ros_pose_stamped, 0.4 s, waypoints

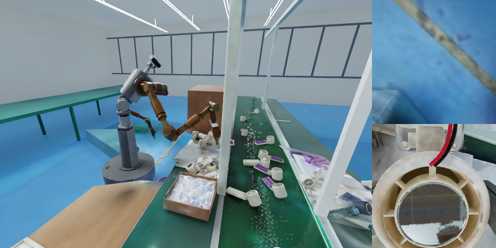R 599 -732 87, 20 -4 -98, -41 -91 -4, 56. L 383 466 -339, 22 0 -98, 3 -100 0, 84. Base. Head -52 62. Camera -52 -1624 614, 39 86 -34, 91 -41 0
right_pose: {position: {x: 0.5988, y: -0.7317, z: 0.0870}, orientation: {x: 0.972, y: -0.210, z: 0.103, w: 0.001}}
right_gripper: {position: 0.0562}
left_pose: {position: {x: 0.3832, y: 0.4657, z: -0.3393}, orientation: {x: 0.994, y: 0.013, z: 0.111, w: 0.001}}
left_gripper: {position: 0.0840}
base: {forward: 0.0000, left: 0.0000, turn_left: 0.000}
head: {pan: -0.908, tilt: 1.082}

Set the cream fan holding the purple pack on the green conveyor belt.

right_pose: {position: {x: 0.6667, y: -0.7785, z: 0.0850}, orientation: {x: 0.982, y: -0.174, z: 0.072, w: 0.023}}
right_gripper: {position: 0.0158}
left_pose: {position: {x: 0.3833, y: 0.4657, z: -0.3393}, orientation: {x: 0.994, y: 0.013, z: 0.111, w: 0.001}}
base: {forward: 0.0000, left: 0.0000, turn_left: 0.001}
head: {pan: -0.907, tilt: 1.080}
